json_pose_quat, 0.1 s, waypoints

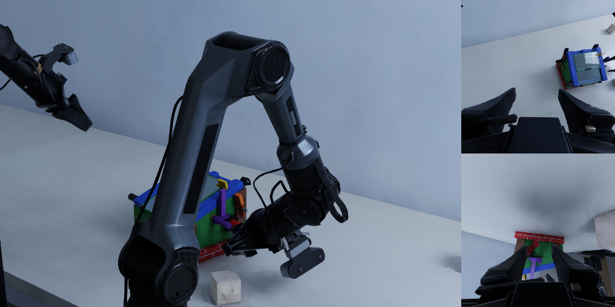R 316 -189 53, 22 75 -62, -98 17 -14, 48. L 291 210 209, 62 -25 -74, -36 -93 1, 85. Camera -577 -894 577, 73 61 -31, 64 -77 0
{"right": {"position": [0.316, -0.189, 0.053], "rotation": [0.371, -0.602, 0.669, 0.230], "gripper": 0.048}, "left": {"position": [0.291, 0.210, 0.209], "rotation": [0.070, 0.918, -0.169, 0.353], "gripper": 0.085}}

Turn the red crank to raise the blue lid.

{"right": {"position": [0.324, -0.180, 0.041], "rotation": [0.372, -0.612, 0.664, 0.216]}, "left": {"rotation": [0.068, 0.917, -0.175, 0.353]}}
